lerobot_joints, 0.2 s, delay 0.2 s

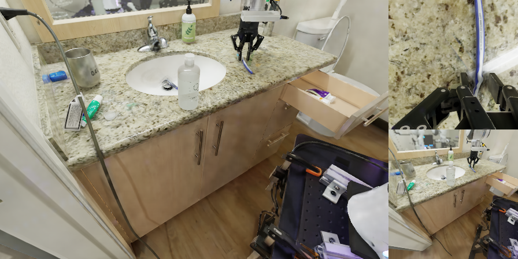R joints -35 48 -15 -77 14 112 3, 487 -489 17, -11 16 -98, 85 53 -1, 32. Camera 303 325 366, 32 -63 -71, -88 -48 3
{"j1.pos": -34.6, "j2.pos": 48.0, "j3.pos": -15.5, "j4.pos": -76.8, "j5.pos": 14.0, "j6.pos": 112.3, "j7.pos": 3.3, "grip.pos": 36}

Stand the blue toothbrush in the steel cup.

{"j1.pos": -35.3, "j2.pos": 48.4, "j3.pos": -14.9, "j4.pos": -76.3, "j5.pos": 14.3, "j6.pos": 112.4, "j7.pos": 2.9, "grip.pos": 36}
